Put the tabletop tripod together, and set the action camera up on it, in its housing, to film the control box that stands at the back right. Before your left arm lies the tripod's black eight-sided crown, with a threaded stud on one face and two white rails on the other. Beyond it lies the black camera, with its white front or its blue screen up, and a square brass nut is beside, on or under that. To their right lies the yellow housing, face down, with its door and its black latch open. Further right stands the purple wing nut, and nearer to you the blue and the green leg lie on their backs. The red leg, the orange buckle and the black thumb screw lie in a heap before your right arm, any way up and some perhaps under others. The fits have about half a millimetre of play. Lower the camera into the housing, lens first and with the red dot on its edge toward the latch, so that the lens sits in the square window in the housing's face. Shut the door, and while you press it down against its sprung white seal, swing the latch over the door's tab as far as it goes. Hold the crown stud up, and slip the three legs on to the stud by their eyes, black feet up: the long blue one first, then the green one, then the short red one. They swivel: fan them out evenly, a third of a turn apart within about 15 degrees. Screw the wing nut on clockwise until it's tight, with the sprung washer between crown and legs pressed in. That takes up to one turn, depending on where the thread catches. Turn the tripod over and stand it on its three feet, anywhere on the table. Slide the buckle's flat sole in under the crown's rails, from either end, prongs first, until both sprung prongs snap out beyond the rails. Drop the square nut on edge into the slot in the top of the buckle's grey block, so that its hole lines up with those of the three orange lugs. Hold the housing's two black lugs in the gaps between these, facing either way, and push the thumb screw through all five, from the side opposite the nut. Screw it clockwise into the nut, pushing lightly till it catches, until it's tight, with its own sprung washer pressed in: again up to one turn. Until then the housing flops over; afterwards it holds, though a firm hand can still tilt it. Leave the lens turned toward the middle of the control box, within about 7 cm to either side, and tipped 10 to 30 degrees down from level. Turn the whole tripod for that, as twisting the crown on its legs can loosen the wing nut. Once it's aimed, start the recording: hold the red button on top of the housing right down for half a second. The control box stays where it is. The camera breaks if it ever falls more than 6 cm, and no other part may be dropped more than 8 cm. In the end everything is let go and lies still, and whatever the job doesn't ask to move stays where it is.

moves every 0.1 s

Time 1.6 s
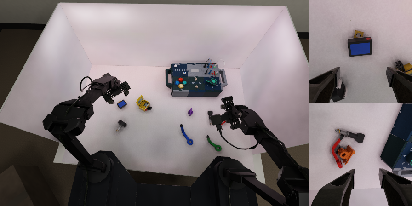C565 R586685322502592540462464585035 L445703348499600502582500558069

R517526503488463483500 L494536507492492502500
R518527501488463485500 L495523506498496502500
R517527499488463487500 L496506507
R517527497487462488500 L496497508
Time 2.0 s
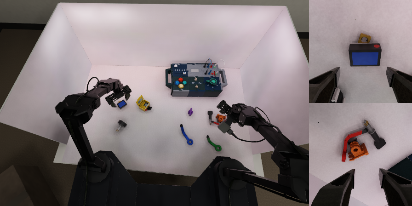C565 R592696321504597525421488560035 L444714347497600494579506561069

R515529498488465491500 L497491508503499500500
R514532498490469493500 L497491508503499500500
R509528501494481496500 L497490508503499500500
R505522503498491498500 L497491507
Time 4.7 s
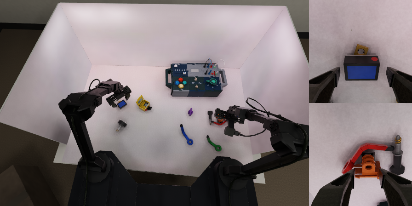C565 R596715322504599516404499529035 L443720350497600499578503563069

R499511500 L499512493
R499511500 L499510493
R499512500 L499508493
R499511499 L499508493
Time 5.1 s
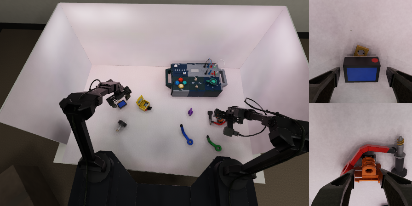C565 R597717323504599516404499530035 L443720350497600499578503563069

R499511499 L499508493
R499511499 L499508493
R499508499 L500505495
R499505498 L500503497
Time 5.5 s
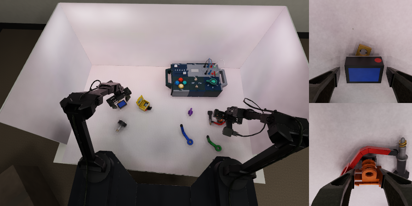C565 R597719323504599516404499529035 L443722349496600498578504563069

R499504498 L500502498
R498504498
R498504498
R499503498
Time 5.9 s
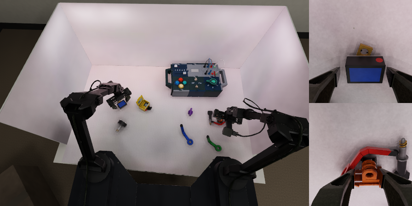C565 R597720323504599515405499530035 L443722349496600497578505563069

R499502498
R499502498
R499501499
hold
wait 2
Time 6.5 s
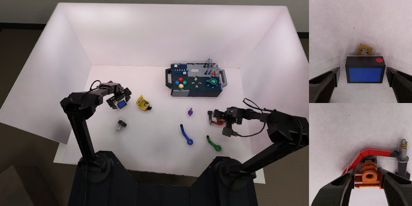C565 R597720323504599515405499530035 L443722349496600497578505563069

R499500499499500500477 L500500501501500500473
R500500499500500500477 L501500501501500500473
R500494500500501500487 L501493500501500500485
R500488500500500500491 L501485500500501500490
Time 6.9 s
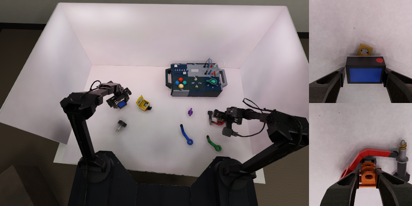C565 R596720322504599514405500530022 L443722348496600497577505563053

R496475503498505503491 L504468507504507500490
R493465507496509505491 L508452515508513500490
R480468505487515513490 L516439527513526501490
R468475502480520519490 L524434535516537502490
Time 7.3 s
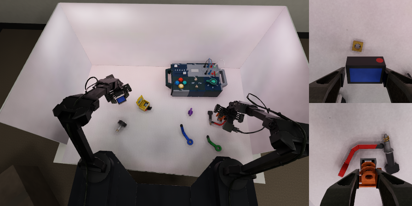C565 R592711323495600503410494543022 L445708352496600505589501545053

R458485494473521523490 L530434537518544504490
R453494486469519525490 L531436534517545505490
R452498482466516526490 L532441530515545507490
R453499482465514526490 L533446526514545509490
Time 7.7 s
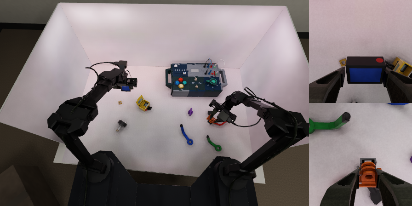C565 R577710317463588471425490565022 L455690362498597523599504490053

R455498485464512525490 L534455520512545511490
R457498488464511525490 L534460516510545512490
R467505493471509521490 L533470510507545513490
R476513497477507517490 L531476506506545513490
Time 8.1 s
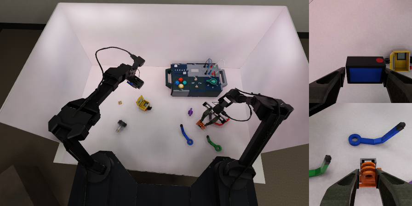C565 R563712313437557447435499576022 L465681365500595531576520438053

R487515501488504509490 L530487500503545514490
R494514502495502504490 L528494497501544514490
R498507502 L526504491497544515490
R499501502 L524514487495544516490
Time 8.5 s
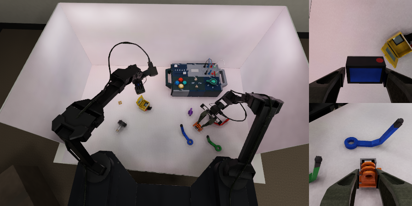C565 R561717313433549445437502578022 L473682361499596529526528408053

R499498503 L521525482492543516490
R499498503 L519533478489542516490
R499498503 L514542472486541516490
R499497503 L511547469484540516490
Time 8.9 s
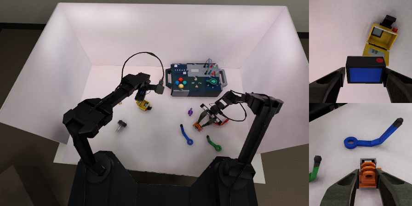C565 R561717313432549445437501578022 L478694353491598518470515406053

R499498502 L507549475487530512490
R499498501 L505549481490520508490
R500498501 L502538490495510504490
R500498501 L502528496498505501490
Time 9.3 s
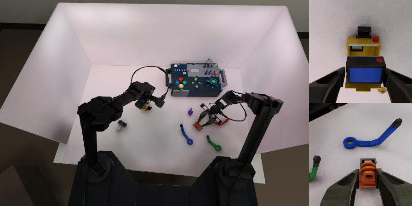C565 R561717313432549445438501578022 L479710347485598510449501414053

L503515498
L503506499
L503501499
L502501499
L502501499
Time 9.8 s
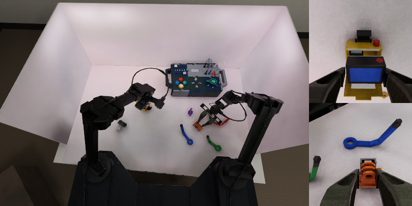C565 R561717313432549445438501578022 L479712347485598510448501414053

L503500499
L503500499
L503500499
hold
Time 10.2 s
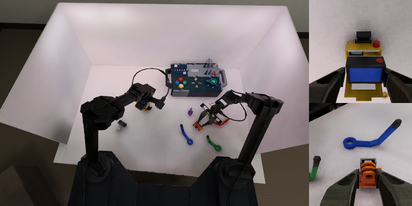C565 R561716313432549445437501578022 L479712347485598510447501415053

hold
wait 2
R500502499 L500502501
R500503499 L500504501501500501490
R499506499 L499505502
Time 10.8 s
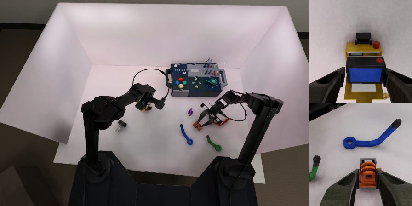C565 R561717314432549445437500578022 L479713347485598510447501415053

R499509499 L499505502
R500509499 L499504501501499500490
R499509497 L499502501
R499509497
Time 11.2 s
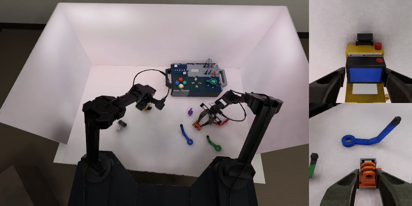C565 R561718314432550446437499578022 L479714348485598511447502415053

R500508497
R500506497
R500506497
R500505497
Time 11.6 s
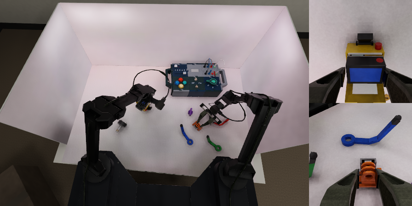C565 R561718314432550446437500578022 L479714348485598511447502415053

R500505497
R500503498
R500502498
hold
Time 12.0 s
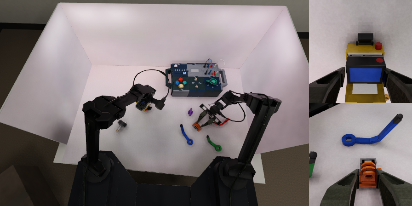C565 R560719314432549445437500578022 L479714348485598512447502415053

hold
L500501500
L500502500
L499505500
L499507500
L499507500
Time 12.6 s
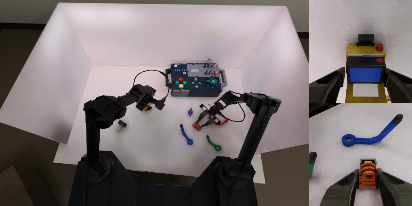C565 R560719314432549445437500578022 L479716348485598512447502415053

L499506499
L499505499
L499504499
L500502499
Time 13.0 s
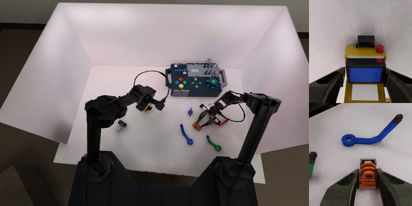C565 R560719313432549445437500578022 L480717348485598512447502415053

hold
hold
hold
R500500500500500500514 L499501499500499500514
R500500500500499500514 L500501499500499500514
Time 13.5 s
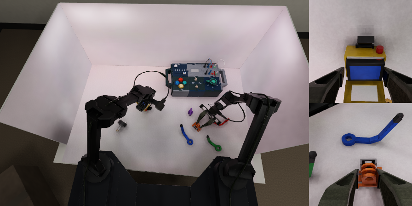C565 R561720313432549445437500578029 L479718348485598512448502415060

R500499500500500500509 L499500500500500501510
hold
R499498501
R499498501
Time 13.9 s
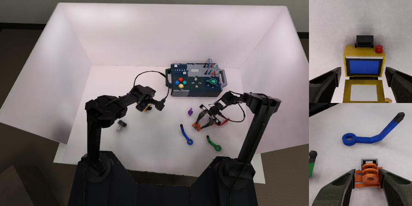C565 R561720313432549445437501578034 L479718348484598512448502415066

hold
R505495506 L501493500
R510491510 L503486499
R519486515499499496500 L505474502501508501500
R525483519498500492500 L507463505501516501500
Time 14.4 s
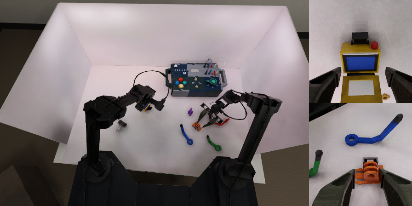C565 R564717315434548443437504577034 L478714347482598511443499418066

R523485509495500479500 L507462509501528504500
R518489498492499467500 L505465513501536506500
R515493491492500459500 L503470513500540508500
R512496487493500457500 L501474512499541510500
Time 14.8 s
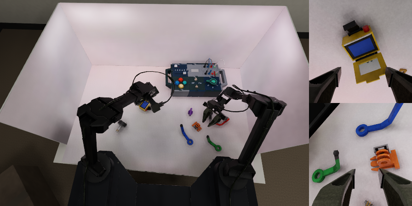C565 R570714313455562436448540576034 L479705349480597516414490450066

R515497490498502455492 L499479510497541512489
R516496493502503455492 L499483508496540512489
R517495497507505456495 L497487506494539513494
R518495501511506456500 L496490504492539514500
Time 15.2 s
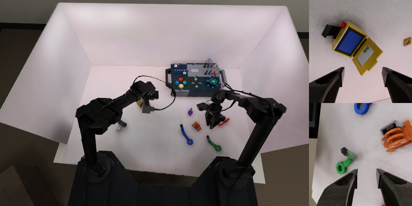C565 R576714309490577437485562577027 L476703350473594520404473500056

R517494506516507458500 L495495502491538515500
R516494509520507460500 L494499501490537515500
R513494513524509463500 L495510500491528512500
R511493516528509466500 L496521499492520509500
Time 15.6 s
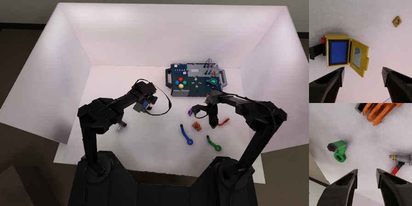C565 R581712311525585453525541587026 L474704351467592521417461540056

R508493519533509470500 L498523498495511506500
R504493521536509473500 L500520498498506503500
R501498521535507480500 L500512498499503501500
R501504519532505486500 L501506498
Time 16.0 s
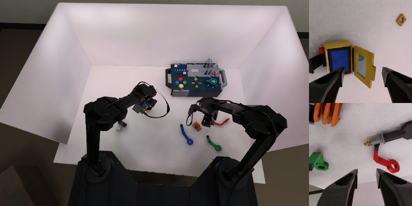C565 R583711317549585482545493589026 L474709351465591522421459546056

R504510514521501493500 L500503498
R506513509511498497500 L500502497
R505510505504498499500 L500502497
R503507502 L500502498
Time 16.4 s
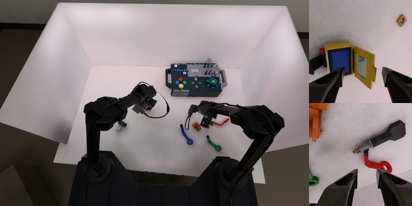C565 R584714319554584493545478587026 L474710351465591521421459546056

R502504501 L500501498
R501503502
R501503502
R501503502
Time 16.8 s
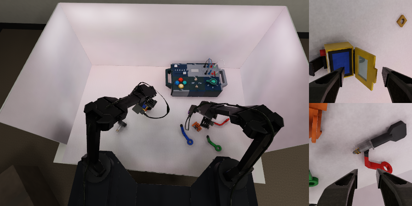C565 R585715319554584494544478587026 L474710350465591521422459547056

R501501502
hold
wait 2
R502505500 L502501499
R505510499 L505503498
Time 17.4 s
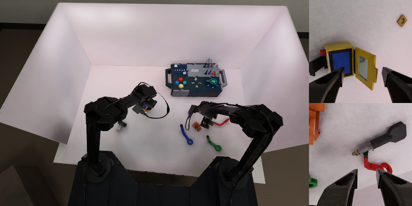C565 R585716319554584494544478587026 L474710350465591521422459547056

R511518497 L513504493
R516524495499499500500 L518503490
R514522495 L522503488
R511517496 L522504488
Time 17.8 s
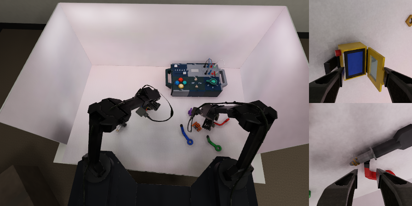C565 R590723319553584494544478587026 L479712346465591521423459548056

R506509497 L522508490
R503504497 L521510492
R501501497 L518514494
R501500497 L516516496
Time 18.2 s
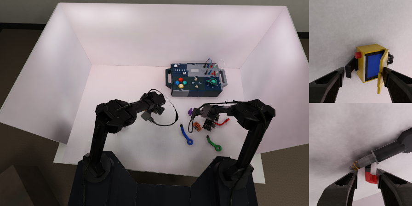C565 R591725318553584494544478587026 L485716342464591521423458548056

R501500498 L510511499
L507508501
L506508502
L505507503
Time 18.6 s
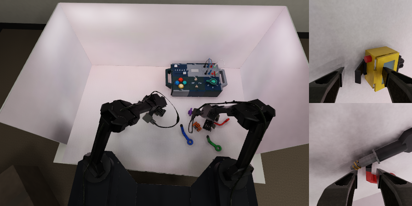C565 R591725318553584494544478587026 L486720341464591521423459548056

L503505504
L501501506501500499490
L499500506501500499490
L498499506501500499485
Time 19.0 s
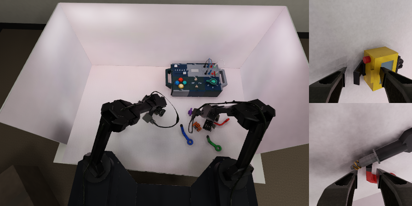C565 R591725318553584494544478587026 L486720342463590522423457548046

L497499506500500498489
L497499506500499498485
L497498505500499498489
L496499504500499499481
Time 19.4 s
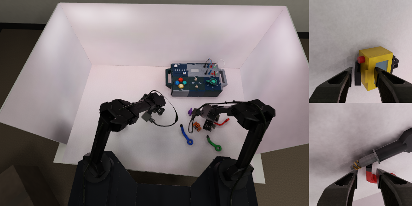C565 R591725318553584494544478587026 L485719343464591522423458548028

L497500503500499499485
L498500502500499499491
L499502501500499499494
L500502501500500499494
L500502500500500499494
L500501501500500499504
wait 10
